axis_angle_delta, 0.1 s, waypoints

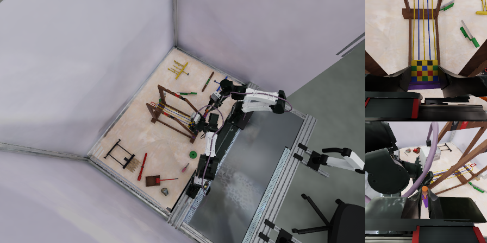R 195 -119 223, 27 94 -21, 96 -28 1, 14. L 240 -17 116, 85 2 -52, 4 -100 2, 72. Camera 128 300 1298, 15 -24 -96, -84 -54 1

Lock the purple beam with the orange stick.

right position: 0.0 0.0 -0.9; rotation: -0.10 0.73 -0.67 0.8; gripper: 0.0
left position: 0.0 0.0 0.0; rotation: 0.81 0.42 -0.40 0.2; gripper: 3.1
